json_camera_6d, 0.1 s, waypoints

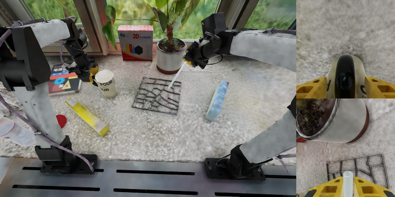R 184 -180 607, -26 -4 96, 77 59 24, 9. L -283 -105 660, 18 66 73, 19 -75 63, 42. Camera 560, -1 -60 -80
{"right": {"position": [0.184, -0.180, 0.607], "rotation": [0.575, -0.809, 0.121, 0.774, 0.586, 0.240], "gripper": 0.009}, "left": {"position": [-0.283, -0.105, 0.660], "rotation": [-0.965, -0.030, 0.259, 0.192, -0.753, 0.629], "gripper": 0.042}}

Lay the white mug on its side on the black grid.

{"right": {"position": [0.184, -0.180, 0.607], "rotation": [0.576, -0.809, 0.120, 0.774, 0.586, 0.240], "gripper": 0.002}, "left": {"position": [-0.278, -0.097, 0.666], "rotation": [-0.962, -0.040, 0.270, 0.204, -0.763, 0.613], "gripper": 0.042}}
